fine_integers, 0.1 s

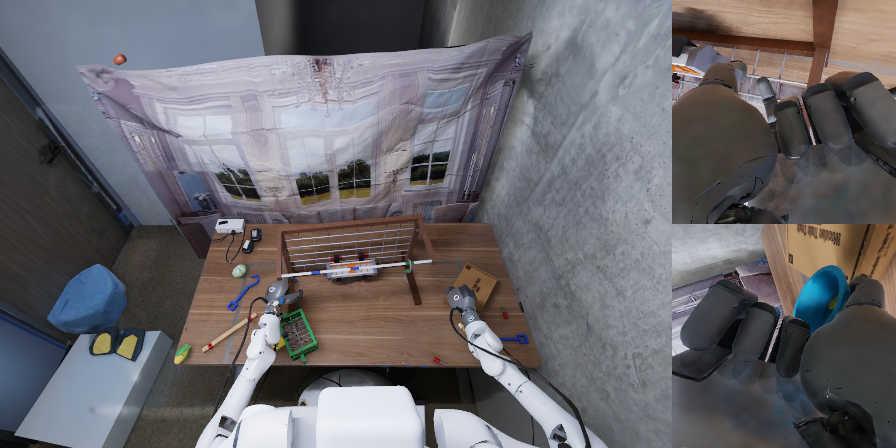R 495 -428 149, 44 -57 -69, -90 -29 -32, 60, tips -58 -135 232, -57 -212 233, -17 -147 130, 6 -146 128, 25 -145 122. L 571 221 123, 35 -45 -82, 84 53 7, 16, tips -75 152 217, -76 177 217, -37 148 124, -17 150 124, 3 154 118. Camera -89 39 1346, 63 2 -77, 0 -100 -3
49520,-42801,14945,21083,-17486,11361,5966,-5762,-13499,23180,-5650,-21150,23321,-1714,-14741,12982,606,-14642,12792,2490,-14468,12191,57072,22123,12303,12614,22341,-3022,1644,-7533,15213,21664,-7623,17697,21739,-3660,14825,12438,-1702,15030,12368,291,15424,11780

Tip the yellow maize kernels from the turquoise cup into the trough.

49518,-42788,14944,21081,-17486,11356,1686,-5763,-13496,23181,-5647,-21139,23323,-1714,-14742,12981,607,-14639,12795,2490,-14471,12187,58050,24264,11148,11535,22792,-2963,1357,-7469,15313,21627,-7570,17565,21700,-3660,14825,12438,-1706,15039,12355,291,15424,11780
